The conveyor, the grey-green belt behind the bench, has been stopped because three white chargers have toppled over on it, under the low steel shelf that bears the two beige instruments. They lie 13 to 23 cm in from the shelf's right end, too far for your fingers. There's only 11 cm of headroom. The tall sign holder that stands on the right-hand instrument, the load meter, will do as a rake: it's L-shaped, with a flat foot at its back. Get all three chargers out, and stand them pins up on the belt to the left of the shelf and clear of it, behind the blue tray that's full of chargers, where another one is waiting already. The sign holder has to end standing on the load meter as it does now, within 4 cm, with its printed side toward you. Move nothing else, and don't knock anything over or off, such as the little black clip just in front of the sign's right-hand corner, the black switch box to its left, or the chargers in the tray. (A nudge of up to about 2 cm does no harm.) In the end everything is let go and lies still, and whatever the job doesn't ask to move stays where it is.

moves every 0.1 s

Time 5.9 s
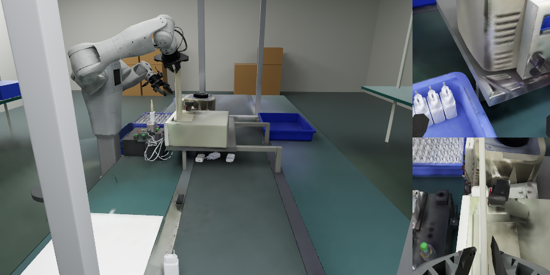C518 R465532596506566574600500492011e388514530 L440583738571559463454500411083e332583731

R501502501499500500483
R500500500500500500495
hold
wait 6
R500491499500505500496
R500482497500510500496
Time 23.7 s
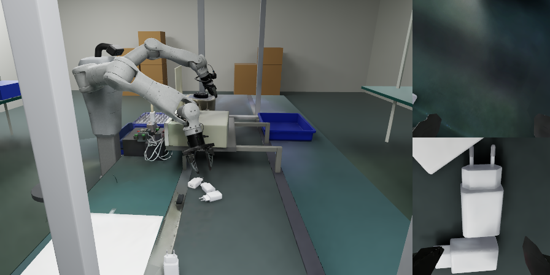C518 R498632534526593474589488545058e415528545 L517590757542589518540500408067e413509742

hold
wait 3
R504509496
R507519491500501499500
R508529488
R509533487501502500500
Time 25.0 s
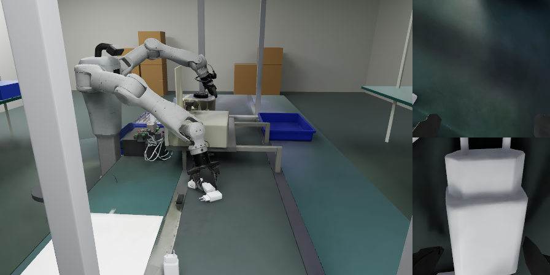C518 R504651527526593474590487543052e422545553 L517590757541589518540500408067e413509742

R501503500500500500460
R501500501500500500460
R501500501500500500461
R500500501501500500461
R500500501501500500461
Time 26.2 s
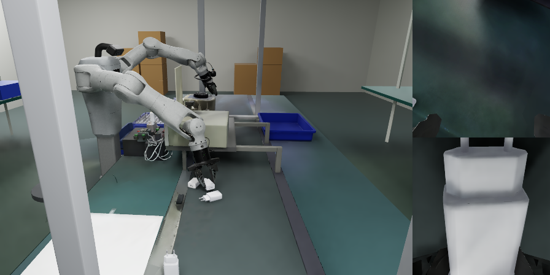C518 R505644526528592474590485541040e419540550 L517584755545587519540499408067e410507743

R498439498501507482490 L502440478499500490500
R494430501503508479490 L503435467498502489500
R496428505504508478490e444478459 L502438459498504490500e481489505
R495428504505508480490e445491465 L500449449500515494500e486493504
R496430505507508483490 L500459441501525497500
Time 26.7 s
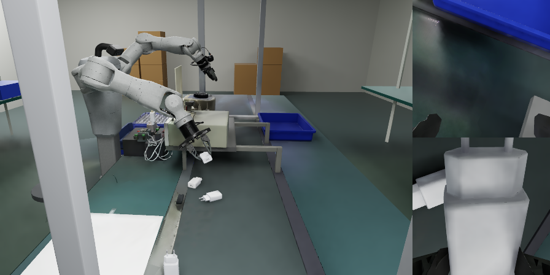C518 R502610525553580471584452525040e395526530 L517558735558581510526494404067e402501745

R498428506510505485490 L499472436502532497500
R497426505512502485490 L498480431503536497500
R499426513516498487490e461511486 L496491430504537497500
R501428524519494490490e472512491 L496497430504537497500
R506440540521493492490 L495502430504537496500
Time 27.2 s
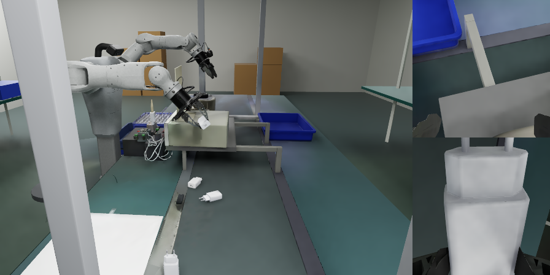C518 R501575534569572494573432509040e378527524 L516550700558578476461501408067e404501744

R509452551521492495490 L496502430504537495500e516492483
R511471562520492499490 L495502429503537494500e519489478
R514483566520492502490 L495502433503536493500
R514497570520492506490 L495503432501535493500
R515502568520493508490e536504512 L496504431500534492500
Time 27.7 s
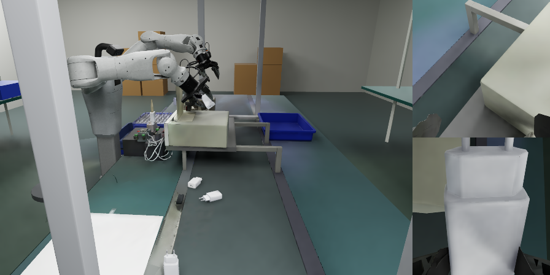C518 R507564567565569532575434492040e387524527 L514550663541571444413512452067e414499733

R515505569520492511490e541509516 L496504431498532491500
R515507570521492513490 L495505432497531491500
R515506569518490513490 L496505442496526493500e530518473
R514506567517489513490 L497505452496521495500e527520475
R513504557515491513490e544515534 L498504467496514497500
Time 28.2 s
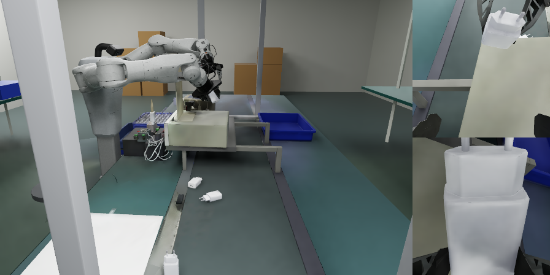C518 R513566603540565565590457488040e409527540 L512550634520562424403524495067e428504720

R512505547512493513490e538518535 L498504477497509498500
R509502533510496509490 L499502489499504499500
R506502522506498506490 L499501497
R503501508503499503490 L500500500
R501500504
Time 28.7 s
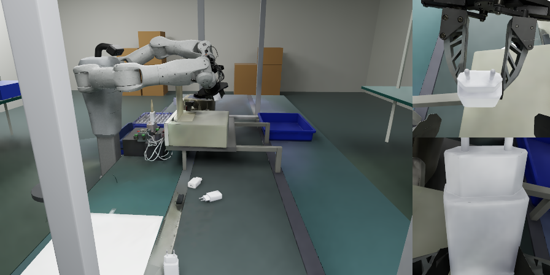C518 R516567616528560575595470489040e420531550 L512551630516561422403526500067e431506716

hold
hold
hold
L501506490501501500500
L503512479503502500500
L504518472503502500500
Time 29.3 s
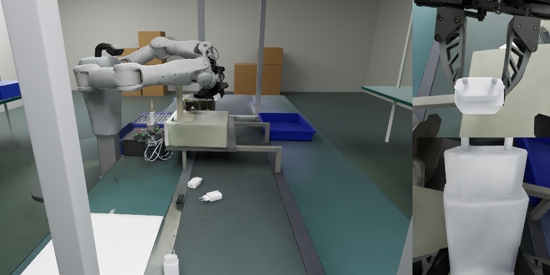C518 R516567616528560575595470489040e420531550 L513554625515562423403526502067e433507712

L505521471503501500500
L504519478502500500493
L503515482500500500493
L502507491500500500460
L500503497500500501460
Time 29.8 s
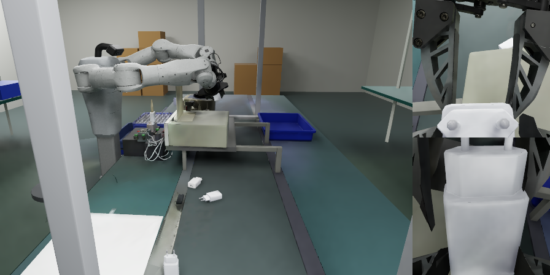C518 R516567616528560575595470489040e420531550 L514561616515564425403526503043e436510705

L501499500500500500460
L499500499500500500462
L499500499500500500462
L499500500500501501462
hold
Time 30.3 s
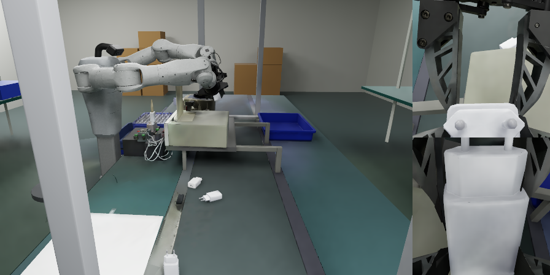C518 R516567616528560575595470489040e420531550 L515560616515564425403526503039e436511704

hold
hold
hold
R500501499499501500521
R500501499499501500521
R500500499500500500518
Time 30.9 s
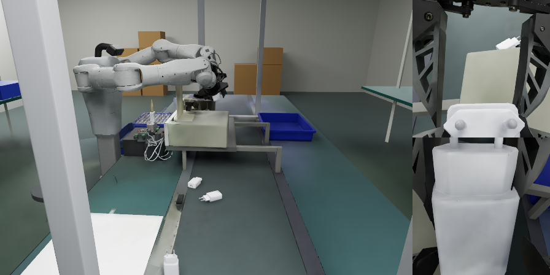C518 R517567616529561574595470488058e420531550 L514561616513564425403525504039e436511704

L502499501
L502499501
R499500502 L502499501
R499500502
R496492491
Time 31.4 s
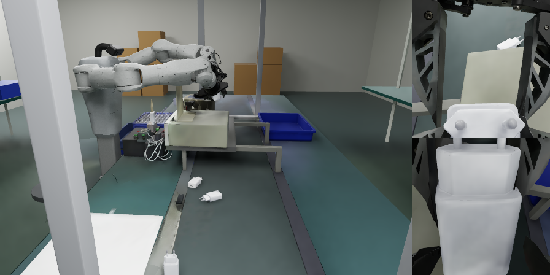C518 R516567615528561574595470489059e419531549 L514561616514564425403525504039e436510705

R492484481
R491481463498502499500 L502491511
R488483454496502498500 L502483522
R487493441492504499500 L505476540500496499490
R487502434489505500500 L505476553501493499490
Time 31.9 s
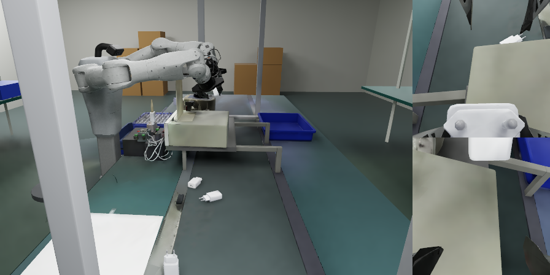C518 R510561593531566568594469488059e412528541 L515554627516565425403525501039e433508711

R486507432488507502500 L504484565503488499490
R486508432488507503500e481502484 L502493571504484500490
R485515434488508504500e484505487 L500497573503482501490
R485521437490509505500 L501496573502481501490e468501547
R482536444489509508500 L501496573501480502490e469507544
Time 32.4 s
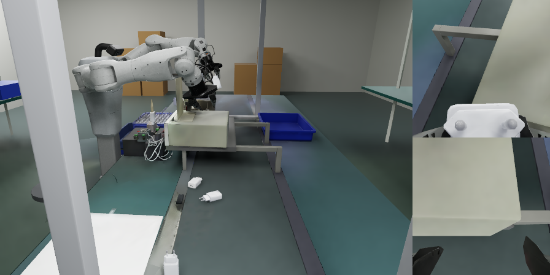C518 R502570560533582548595473482059e403528534 L517553663536570438407524473039e419504733

R482545450489509510500 L500495572499480502490
R482556464489509512500 L500496571499481503490
R483563473489510513500 L501497572499480503490
R483568483489509515500 L501497572498479503490
R483569488488509516500 L500497572498480504490
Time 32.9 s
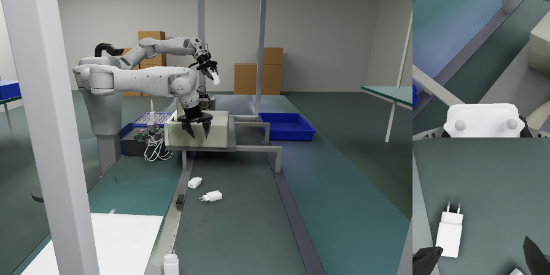C518 R494600545519595525595490469059e403533534 L517552700552572453421518441039e406508747

R485565493488508516500 L501501572497480505490
R486561493489507516500 L502504572497479505490
R489553493491506516500 L503517569497478505490
R489548493491505516500 L505527565497478505490e495518510
R492534494493504511500 L505545553497479507490e500521508
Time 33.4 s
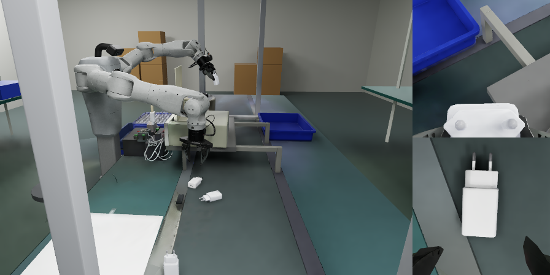C518 R488627543493599508591509460059e415540544 L519560735560575472449509415039e401514753

R494523495495503507500 L506556544497479507490
R497510495498502503500 L505567530497479508490
R499503498 L505572522497479508490
R500500498 L504576513498480509490
L505576509499480509490
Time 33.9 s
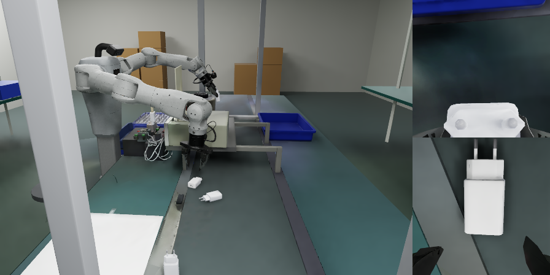C518 R487631542489599505590512457059e419543548 L523592749558581492485501401039e407523752

L504568505499483509490
L502560504500485509490
L503542502501490506490
L502529499500494504490
L501514500500497502490e510498491
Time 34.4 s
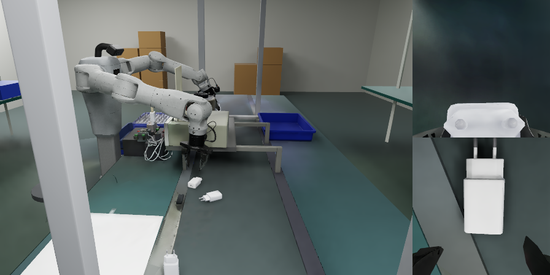C518 R487631541489599505590512457059e419543548 L525614751550586503506500400039e417529746

Re502495502 L500506499e505495494
Re502495502
R500499496 L501498498
L500499498
hold
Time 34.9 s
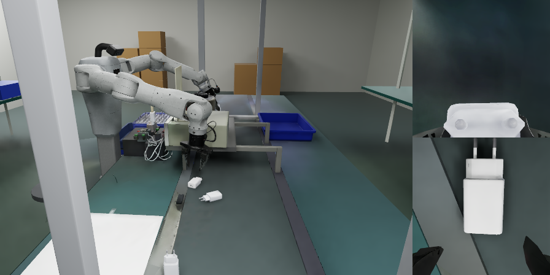C518 R487631542489599505590512457059e419542548 L525614751550587503506500400039e418528745

hold
hold
hold
hold
hold
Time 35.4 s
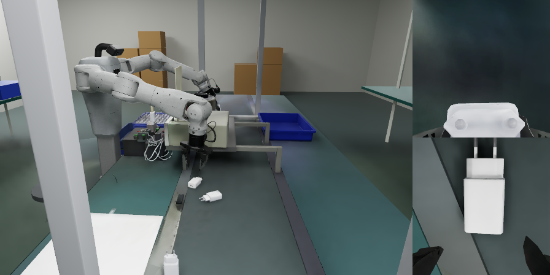C518 R487631541489599505590512457059e419542549 L525614751550587503506500400039e419529744

R499511500 L500511499500499500490
R498522500 L501522499500497500490
R496532500 L499541497500495501490
R496535501 L500553496500493501490
R496532501 L497556495500493502490e520520479
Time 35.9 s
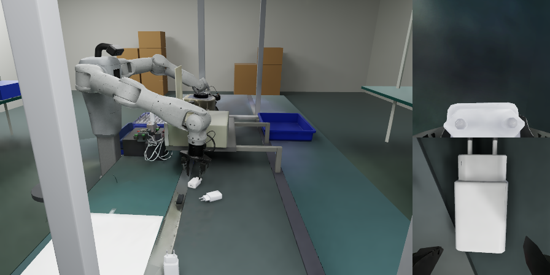C518 R486643541490599505590511458059e420548551 L526629750551586507515499401039e423534740

R496528501 L497552495500494502490e524514472
R497522501 L498536498502497502490
R497519501 L498524499
R498510501500500500460 L499515499
R499504501500500501460 L499511500
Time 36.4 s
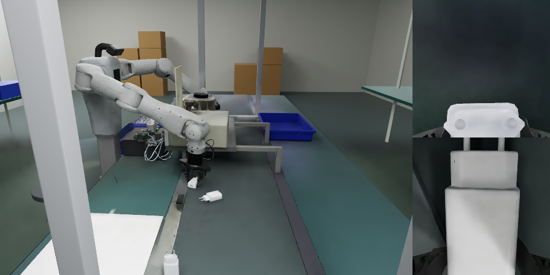C518 R485652542490599505590512458043e421554555 L526644749549587510520499402039e432538730

R499501501500500501460 L500506501
R499501501500501500461 L499503501
R499501500500500500461 L498503500
R499501500500500500461 L498503500
L498503500
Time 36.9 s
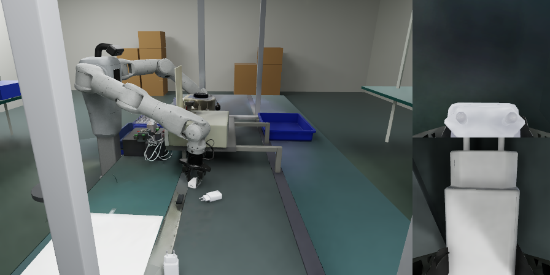C518 R485652542489599505590512457040e421554555 L526644749549586510520500402038e433538727

L498503500
L498503500
L498503500
L498503500
L498503500
R499488500 L498502500500500500515
R499476500 L498500500500500500515
R501455500500498496490 L497501500500500501513
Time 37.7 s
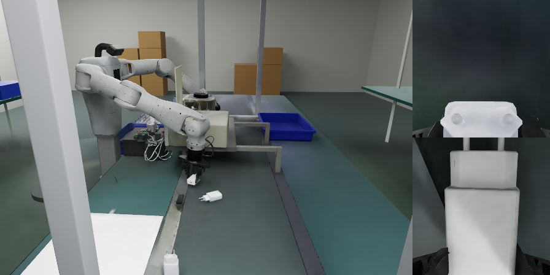C518 R484645542490599505590511457040e419549550 L526644749549587510520500402051e433537727

R503442501500496492490 L499499502
R503433502500493490490 L499487502
R503431504499492489490 L499473501
R503429504499493490490 L499454501
R502430504500493491490 L498443501
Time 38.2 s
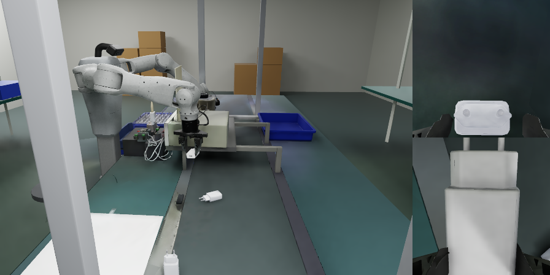C518 R485613542504600504595497467040e404531535 L524633749548587510520501402052e430527730

R503430504503491490490e475484486 L500435499499504497500
R504430504506490489490e476488487 L500433497499508495500
R506430509512488487490 L497429495499516492500
R507430512515485486490 L496426492500524490500
R511435520515486485490 L495425492501526490506
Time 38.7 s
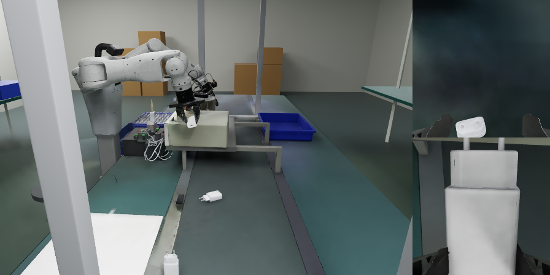C518 R487579548521595524597481488040e395525530 L522600745557582495490500400053e416507739

R516440530515486485490 L495425491501526490506
R520453543515485486490 L495426488502526489506
R524464551515486486490 L494427486503526488500e470486512
R526479557515487487490 L493433475503526488505e474490509
R527489559514488488490 L494436465503525488500
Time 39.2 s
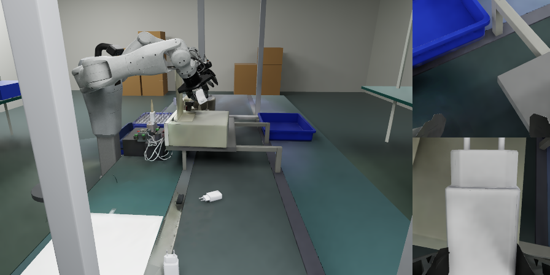C518 R498560573533576556591458504040e399525533 L518565735562572468445511417062e402499744

R527496561514489490490 L494449451503526489500
R527498562515491490490 L494458442504526488500
R527500560516493492490 L494475435504525489500e498499500
R525501560516495494490e526524519 L494483431504525489500e504503500
R523500552514497496490e524524519 L494493429502525489500
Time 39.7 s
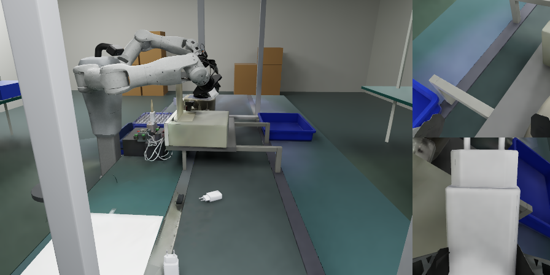C518 R512559604534553578583444502040e411532541 L516549704556561445419531451063e401496742

R519500545512498497490 L494499430502524490500
R514498530509499498490 L494502429502523490500
R508499520506499499490 L494502429502523490500
R505498507503500499490 L494503429501523490500e526508486
R502498502 L495502429501522490500e529511484
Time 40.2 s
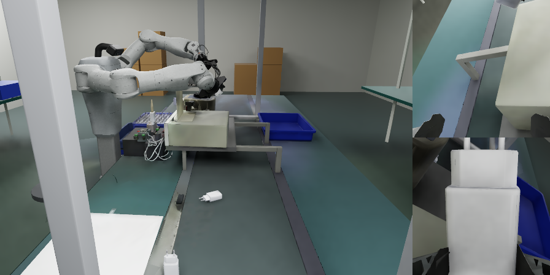C518 R517559616533543584582442498040e417537546 L513547667540552425414549488063e411497735

R501497499 L495502430498521491500
R500497501 L495502429497520491500
R500497501 L496504438498517492500
R500497501 L496504445498514494500
R500498500 L498504462498509496500
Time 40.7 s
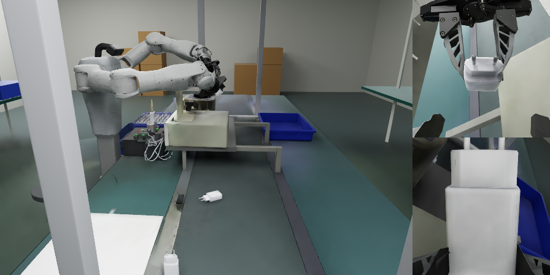C518 R517559616533543584581442498040e417537546 L511546636523543413422562510063e423500724

L498504475499506498500e513511490
L500503489500503499500e507509497
L500502496
L500502500
hold
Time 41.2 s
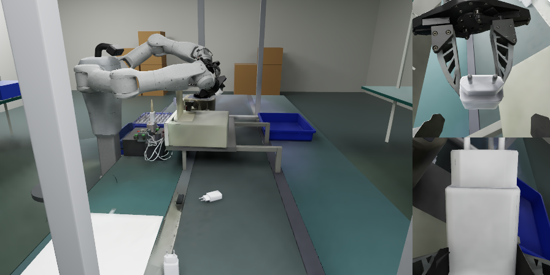C518 R517558616533543584581442498040e417537546 L510546632520542412423563513063e427503721

hold
L502506488500499501500
L503511477500498502500
L503515469501498502500
L504516467
L504513472
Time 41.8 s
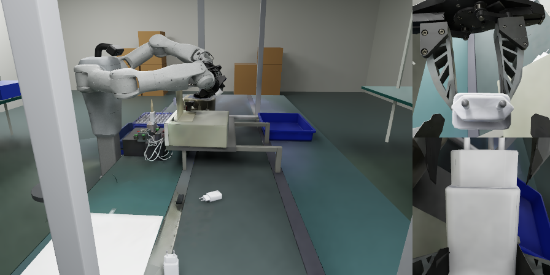C518 R517558616533543584581442497040e417537546 L512551620522544413422562511063e430504715

L503511479
L502506489500499501460
L501503496500499501460
L500500499499500500460
L499501499500501500463
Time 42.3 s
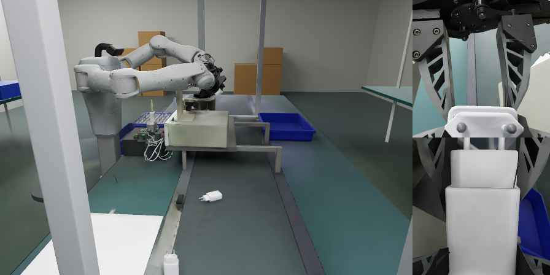C518 R517559616533543584581442498039e417537546 L514553616523543413422561510038e432505711

L499501500500501500463
L499501499500500500463
hold
hold
hold
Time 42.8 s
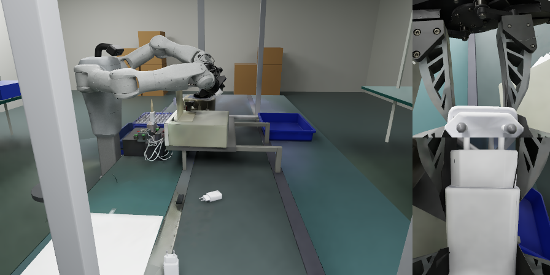C518 R517559616533543584581442498039e417537546 L514553616523543413422561510038e432505711

hold
R501500501500500500521
R501500501500500500521
R500500501500500500518
L502498501
L502498501
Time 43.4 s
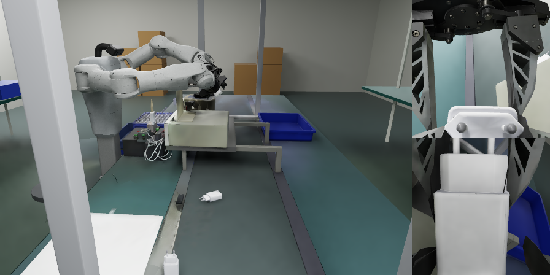C518 R517558616533543584581442497059e417537546 L513554616522544413422561511038e432505711

L502498501
hold
R495495488
R491489476
R489485461497503494500 L501491511
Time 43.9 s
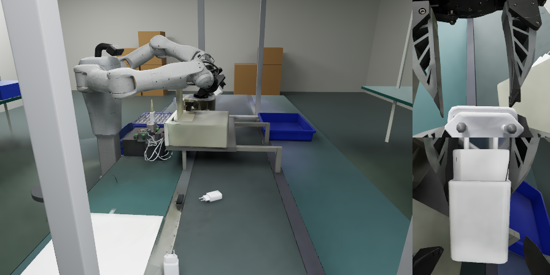C518 R515556609534543583581441497059e413536543 L513553617522544413422561511038e431505712

R487488453494505489500 L502483522
R485495441488509484500 L504477540500497501490
R485500436484512479500 L505477551501495502490
R483504436480508475500e444511470 L505487564502489504490
R482507439476505474500e448513478 L504496570502485506490
